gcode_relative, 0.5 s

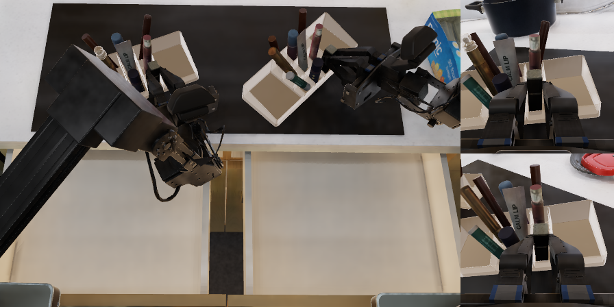R 498 -193 53, 63 73 -28, 72 -68 -16, 17. L 454 116 54, 90 43 -12, 41 -90 -16, 17. Camera -13 -8 810, 39 -1 -92, 1 -100 2

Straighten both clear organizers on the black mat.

T1 G91 G1 X0.0 Y0.0 Z0.0 A0.0 B0.0 C0.0 S31.5
T2 G91 G1 X-0.4 Y0.3 Z-0.7 A0.2 B0.1 C-0.1 S32.2
